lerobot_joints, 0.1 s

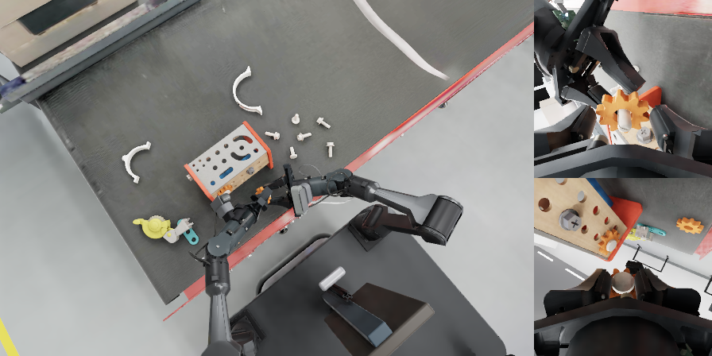R joints 17 75 -29 -70 -41 23, 278 -64 159, 53 79 -31, -82 38 -43, 25. L joints -26 88 -58 -74 38 19, 284 -34 175, 24 -83 -50, 9 53 -84, 55. Camera 165 47 1021, 18 -15 -97, -64 -77 1
{"right_j1.pos": 17.1, "right_j2.pos": 74.8, "right_j3.pos": -29.3, "right_j4.pos": -70.3, "right_j5.pos": -41.0, "right_j6.pos": 22.6, "right_grip.pos": 29, "left_j1.pos": -25.5, "left_j2.pos": 88.1, "left_j3.pos": -57.5, "left_j4.pos": -73.7, "left_j5.pos": 38.4, "left_j6.pos": 18.8, "left_grip.pos": 64}

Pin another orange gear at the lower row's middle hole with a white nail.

{"right_j1.pos": 16.7, "right_j2.pos": 74.8, "right_j3.pos": -29.5, "right_j4.pos": -70.6, "right_j5.pos": -39.5, "right_j6.pos": 22.8, "right_grip.pos": 0, "left_j1.pos": -25.4, "left_j2.pos": 88.6, "left_j3.pos": -58.0, "left_j4.pos": -73.3, "left_j5.pos": 39.0, "left_j6.pos": 18.4, "left_grip.pos": 16}
